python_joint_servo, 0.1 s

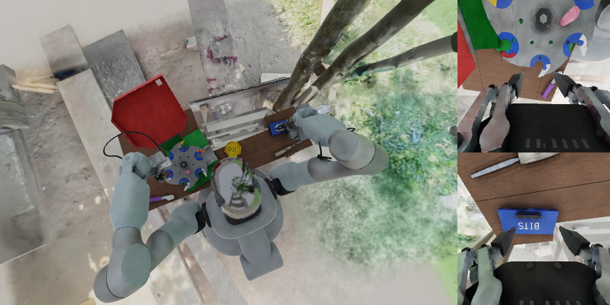R joints -57 -66 -8 132 -40 28 5, 257 -405 508, 15 0 -99, 13 99 2, 84. L joints 48 67 -20 -130 -72 16 57, 254 299 605, 0 0 -100, -98 -18 0, 59. Camera 51 23 1626, 17 -7 -98, -37 -93 0
right.servo_j([-0.998, -1.144, -0.141, 2.305, -0.693, 0.493, 0.085])
right.gripper.move(0.084)
left.servo_j([0.846, 1.169, -0.342, -2.264, -1.262, 0.279, 1.004])
left.gripper.move(0.059)

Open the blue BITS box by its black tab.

right.servo_j([-1.005, -1.154, -0.153, 2.293, -0.678, 0.502, 0.087])
right.gripper.move(0.085)
left.gripper.move(0.060)
